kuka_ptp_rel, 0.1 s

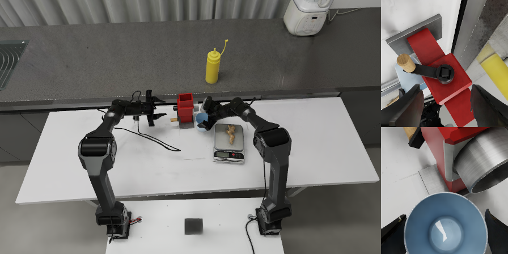R joints 14 119 -84 54 44 -89, 445 -55 74, 23 63 -74, 94 -35 -1, 74. L joints 0 113 -78 -71 52 -35, 465 127 145, 39 -73 -55, 84 5 54, 47. Camera -162 13 983, 53 -1 -85, -3 -100 -1

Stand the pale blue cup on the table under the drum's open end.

R: PTP_REL {A1 -0.11, A2 1.47, A3 -2.87, A4 -1.03, A5 0.94, A6 1.46}
R: GRIP(63.5)
L: GRIP(48.2)
